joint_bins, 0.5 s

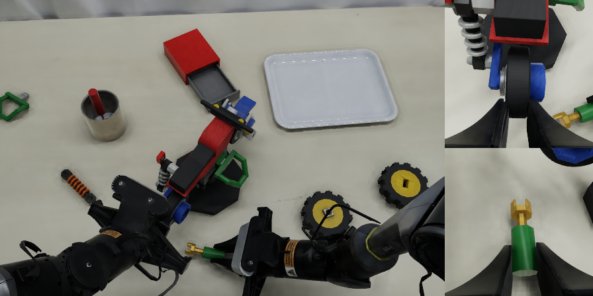R joints 47 109 -19 -30 -49 1, 168 -11 29, 21 77 -60, 97 -26 1, 19. L joints -54 81 -23 -80 -14 62, 209 86 92, 54 -35 -76, -56 -83 -1, 18. Camera -6 20 737, 47 -5 -88, -4 -100 4

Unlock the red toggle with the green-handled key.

127 136 127 129 122 124 0 128 128 128 128 128 128 0
